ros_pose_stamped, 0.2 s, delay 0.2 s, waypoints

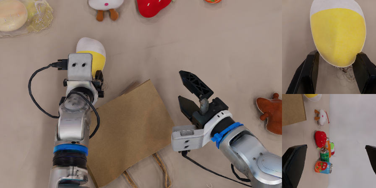R 372 -96 169, 86 45 -23, 24 2 97, 79. L 492 84 47, 77 -17 -62, -19 -98 2, 38. Camera 141 23 817, 34 -6 -94, -17 -99 0
right_pose: {position: {x: 0.3715, y: -0.0963, z: 0.1694}, orientation: {x: 0.439, y: 0.649, z: 0.546, w: 0.297}}
right_gripper: {position: 0.0787}
left_pose: {position: {x: 0.4916, y: 0.0843, z: 0.0470}, orientation: {x: 0.895, y: -0.082, z: 0.435, w: 0.053}}
left_gripper: {position: 0.0383}

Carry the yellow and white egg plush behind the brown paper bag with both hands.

right_pose: {position: {x: 0.3718, y: -0.0963, z: 0.1691}, orientation: {x: 0.438, y: 0.648, z: 0.549, w: 0.295}}
right_gripper: {position: 0.0790}
left_pose: {position: {x: 0.4930, y: 0.0834, z: 0.0498}, orientation: {x: 0.893, y: -0.085, z: 0.439, w: 0.054}}
left_gripper: {position: 0.0122}
